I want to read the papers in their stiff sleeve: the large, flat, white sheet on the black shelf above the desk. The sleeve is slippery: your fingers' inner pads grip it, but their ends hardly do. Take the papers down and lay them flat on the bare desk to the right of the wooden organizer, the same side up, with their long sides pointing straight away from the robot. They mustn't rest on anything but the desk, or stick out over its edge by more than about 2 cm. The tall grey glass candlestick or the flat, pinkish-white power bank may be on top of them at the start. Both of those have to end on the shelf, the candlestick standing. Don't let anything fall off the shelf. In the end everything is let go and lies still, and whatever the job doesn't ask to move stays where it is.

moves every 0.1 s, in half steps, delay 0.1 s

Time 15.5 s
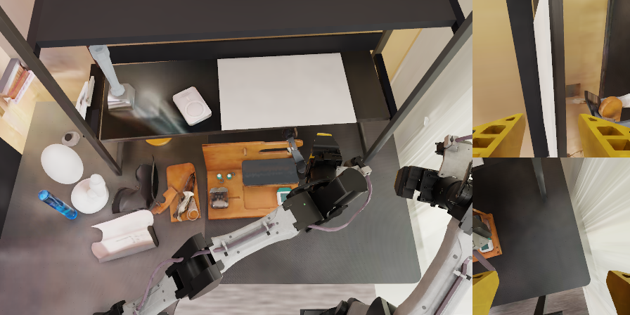C565 R599683320510584554597503478090 L551709357507523597495597478044

R498488500 L502482500504498496500
L502482500504498496500
R502504500 L502488498
hold
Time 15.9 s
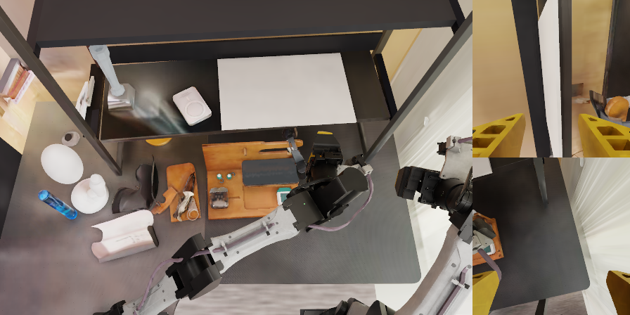C565 R599681320510582556598503478090 L551706358507521598496598479044

R502504500
R502504500
R502504500
hold
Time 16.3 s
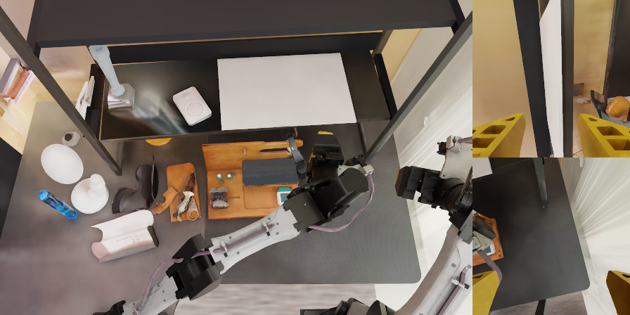C565 R599681320510582556598503478090 L551706357507520598496598480044

hold
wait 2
L499516518
L498534534
L495548550
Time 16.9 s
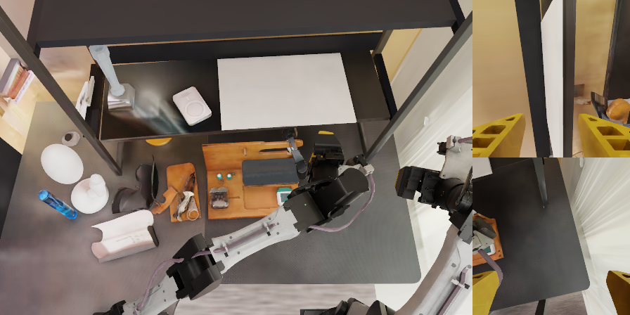C565 R599681320510582556598503478090 L552706358507519598498598481044

L492558560496502506500
L487550573494502508500
L489532577496502506500
L493514576
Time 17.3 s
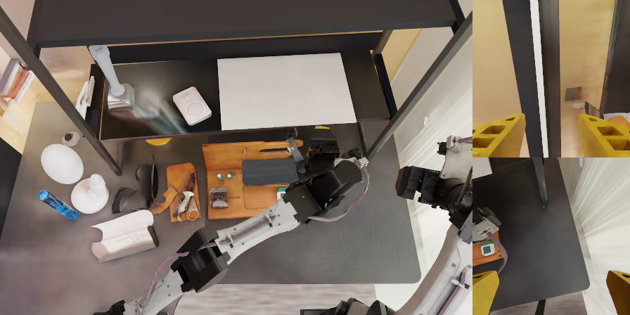C565 R599681320510582556598503478090 L551713366506519598498598481044

L495506574
L497506550496506502500
L498510528496506502500
L501528508496506502500
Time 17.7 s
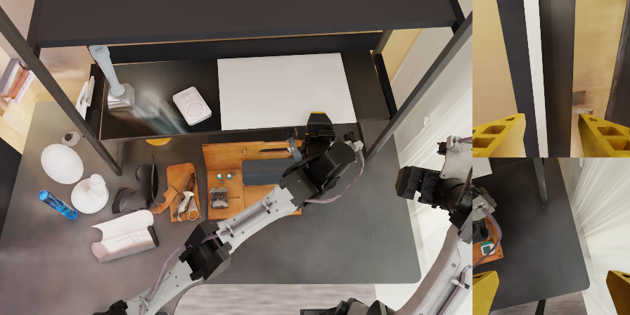C565 R599681320510582556598503478090 L550714376505519598498598481044

L502542500498506502500
L501544486496504506500
L496524470492506507500
L496522464491504509500
